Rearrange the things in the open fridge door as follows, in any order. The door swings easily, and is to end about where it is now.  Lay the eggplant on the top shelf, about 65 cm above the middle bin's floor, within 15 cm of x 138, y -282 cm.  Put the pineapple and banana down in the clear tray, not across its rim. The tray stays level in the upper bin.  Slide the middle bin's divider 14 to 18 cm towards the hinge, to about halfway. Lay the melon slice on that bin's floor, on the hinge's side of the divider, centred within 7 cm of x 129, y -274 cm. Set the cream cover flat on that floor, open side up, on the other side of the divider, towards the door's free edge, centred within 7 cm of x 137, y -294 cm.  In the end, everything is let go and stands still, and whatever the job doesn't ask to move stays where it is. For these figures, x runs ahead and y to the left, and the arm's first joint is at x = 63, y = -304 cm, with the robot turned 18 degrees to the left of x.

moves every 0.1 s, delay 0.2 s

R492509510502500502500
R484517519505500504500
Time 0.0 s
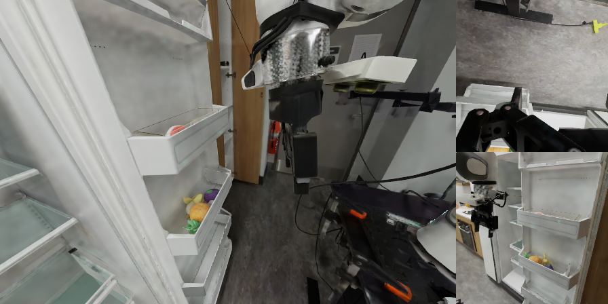C527 R531547305516598489478492403088e628431294

R478525528507501506500
R477531534508501506500
R477533536508502507500
R484525527506502505500
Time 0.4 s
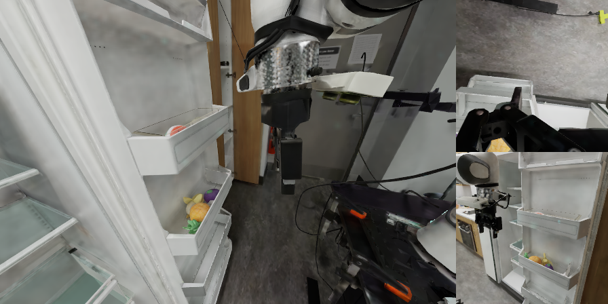C527 R524552311510599493479495402088e624431296

R484524527506502505500
R482524528506502505500
R479527532507502507500
R484523527506502505500
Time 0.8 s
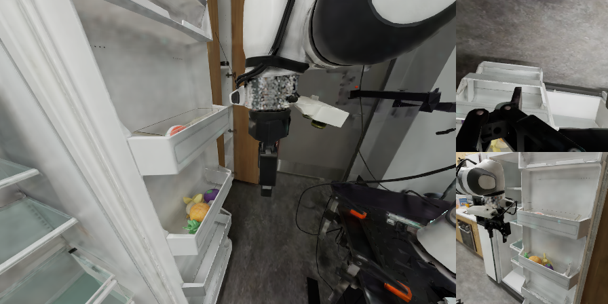C527 R517560320502600499478500402088e615432298

R483525528506502505500
R481525530506503506500
R477527533506503507500
R481522528505502506500
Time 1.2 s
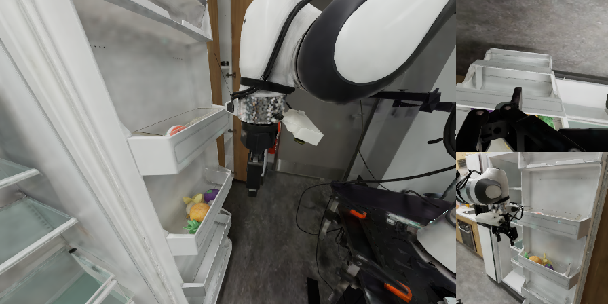C527 R512567327495600505477504403088e608434301

R480524529504502506500
R477525530503502507500
R475527533503502508500
R480523528503501506500
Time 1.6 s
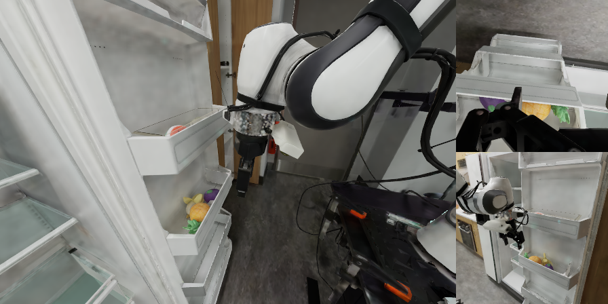C527 R506574335488599508475505403088e601437305

R480525529503501507500
R478525531503500508500
R476528534502500510500
R481524529502499507500
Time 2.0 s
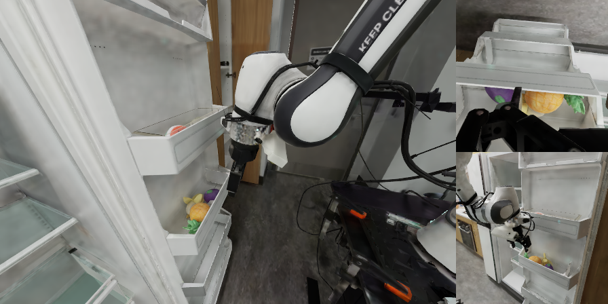C527 R499581343480597511473505404088e593441310

R482525531502499509500
R479526531502499511500
R477528533502499513500
R482524525501500510500
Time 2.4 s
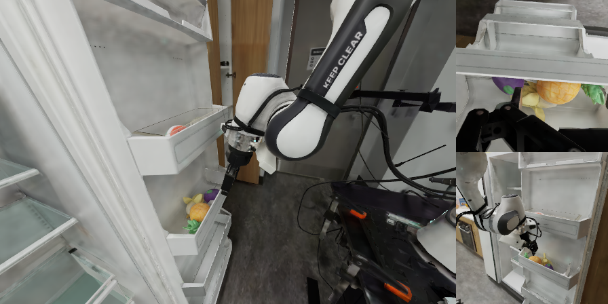C527 R495586351471595513472505404088e587446315

R482526527501500512500
R481525527502500515500
R482525528502500516500
R488521521501499511500
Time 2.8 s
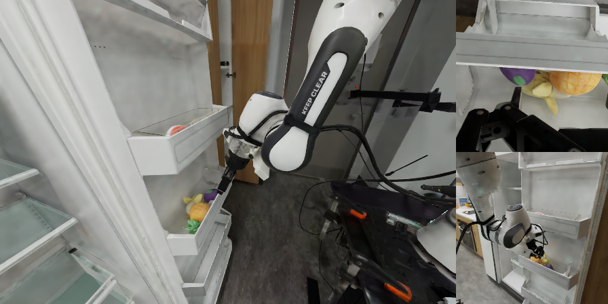C527 R489594360457589515471503404088e581454325

R488519518500498509500
R487515515499498508500
R488512514499498508500
R491510511499498506500
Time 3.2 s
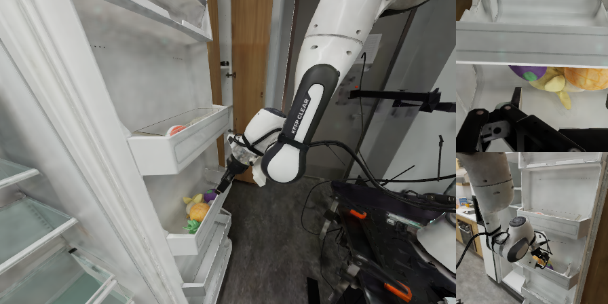C527 R486599366449585516470500404088e578462334

R492510509499498504500
R491508506499498503500
R491507505499498502500
R491506505499497501500
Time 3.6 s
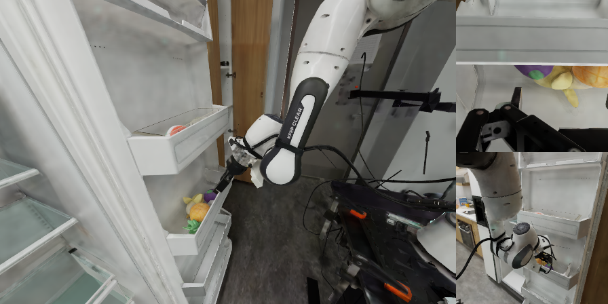C527 R485602369446583515471498404088e578466339

R492507505
R494508506
R496507504
R498506502
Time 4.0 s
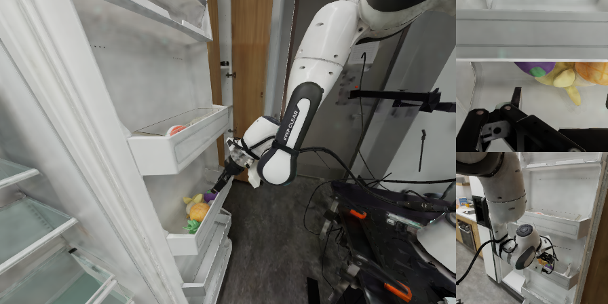C527 R482603371444582514471496404088e578469342

R499504500
R501503499
R502503499
R502503500
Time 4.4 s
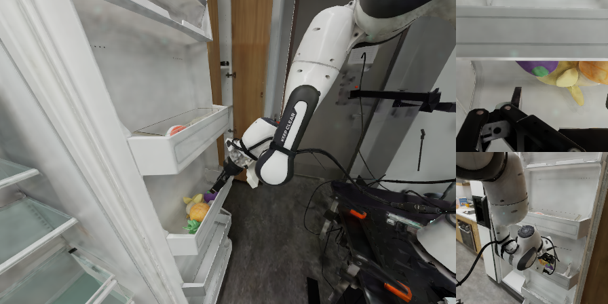C527 R481603371444582513472496404088e578470343

R501502500
hold
hold
hold
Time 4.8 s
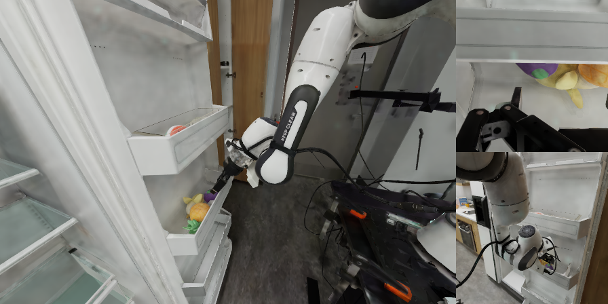C527 R482604371445582512473496404088e578470343

hold
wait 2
R493502508500500505500
R485504515500500509500
R479515522498500507500
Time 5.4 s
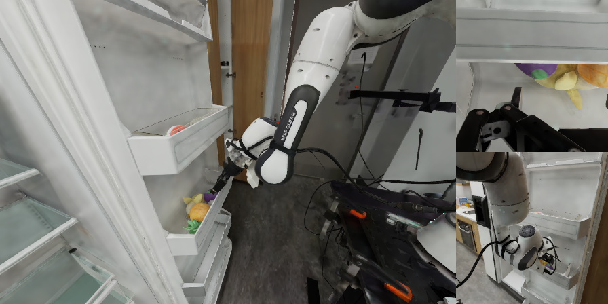C527 R481604371444582512474496404088e579472346

R476526525496500503500
R480523520497500501500
R482523515496499496500
R485522510495498491500
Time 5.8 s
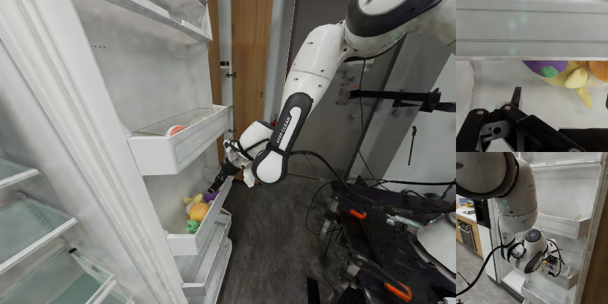C527 R477609377442581510474493404088e580478350

R489522506494498489500
R492521505493498488500
R495516503495499492500
R498516501495499494500
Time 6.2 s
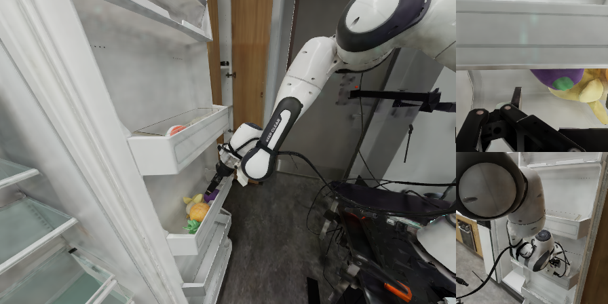C527 R474615379451587504475490404088e580483354

R501516499496499495500
R501515498496499496500
R501513498497500497500
R501511497497500498500
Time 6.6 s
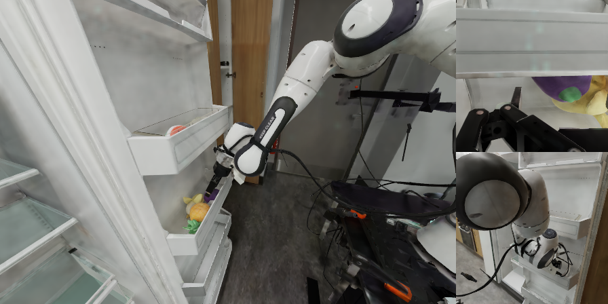C527 R474619380457590499475488404088e580486356

R501509497498500498500
R502508497497500498500
R502508497497500498500
R502508497497500498500
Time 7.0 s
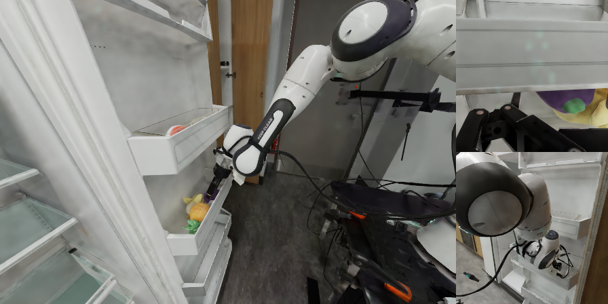C527 R475622380460591497475486404088e581488357

R502508497
R501506497
R500504497
R499503497
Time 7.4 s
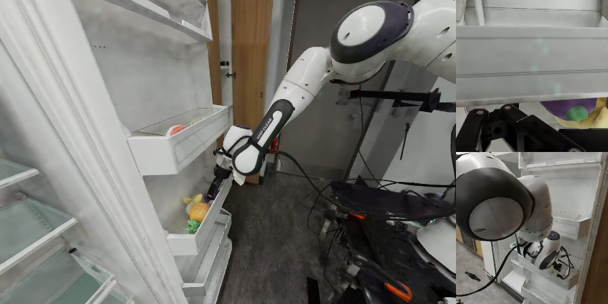C527 R476624380461592496475485404088e581489357

R499502497
R499501497
R500501498
hold
